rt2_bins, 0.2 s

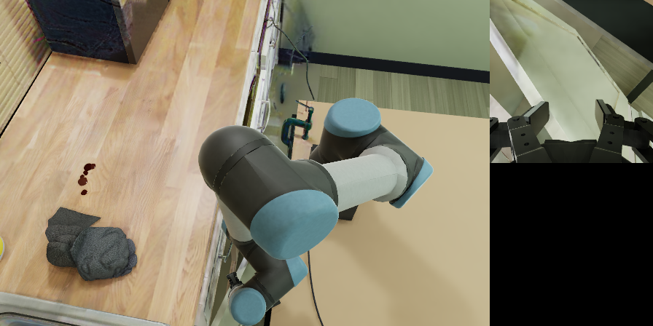R 207 297 -226, 12 -36 -92, -57 74 -36, 50. Camera 136 656 959, 9 -55 -83, -99 -16 0

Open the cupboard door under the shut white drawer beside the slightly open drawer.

0 126 130 134 128 128 130 104
